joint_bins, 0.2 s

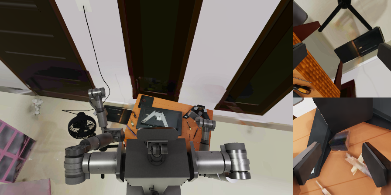R joints 103 -93 -83 -112 -10 88 29, 466 -358 52, 57 -16 -80, -55 -80 -24, 47. L joints -121 -107 87 -104 21 134 -128, 458 411 117, -1 -1 -100, 68 73 -2, 80. Camera -198 27 1380, 54 2 -84, 0 -100 -2

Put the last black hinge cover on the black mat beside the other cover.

129 128 129 130 128 128 129 149 128 128 128 128 128 128 128 255
